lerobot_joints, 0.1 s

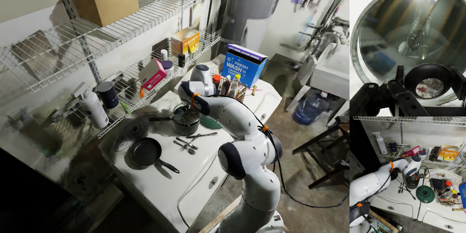R joints -23 20 4 -90 8 115 -66, 658 -197 183, 13 12 -99, -71 71 -1, 55. Camera 92 306 1056, 51 -36 -78, -58 -81 0
{"j1.pos": -22.7, "j2.pos": 19.9, "j3.pos": 3.8, "j4.pos": -90.1, "j5.pos": 7.9, "j6.pos": 115.3, "j7.pos": -66.0, "grip.pos": 65}

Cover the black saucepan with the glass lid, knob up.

{"j1.pos": -22.8, "j2.pos": 20.8, "j3.pos": 4.0, "j4.pos": -91.3, "j5.pos": 8.4, "j6.pos": 117.3, "j7.pos": -67.0, "grip.pos": 17}
